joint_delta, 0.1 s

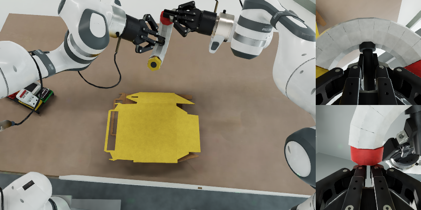R joints 15 16 2 -102 106 112 47, 643 6 355, 19 98 3, -97 19 -17, 8. L joints 45 13 -79 -112 -46 144 -58, 586 22 284, 21 -77 -61, 83 -19 53, 17. Camera 8 1 965, 43 2 -90, 7 -100 2

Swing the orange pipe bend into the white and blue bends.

R500513495515479518516501 L471523516511495524517483
